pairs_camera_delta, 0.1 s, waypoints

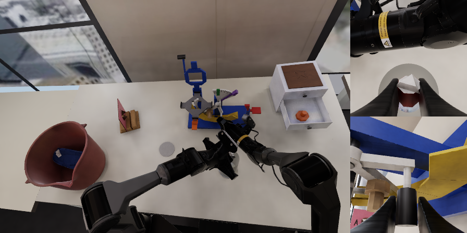R 207 22 886, -44 -53 72, 56 47 69, 19. L 198 143 718, 68 7 73, 50 69 -53, 21. Camera 892, -18 -51 -84

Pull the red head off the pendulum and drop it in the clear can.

R: position x=+0 y=+0 z=+0 grip=-19 | L: position x=+3 y=+10 z=+18 rotation rx=-0.3 ry=-0.7 rz=+0.9 grip=-21
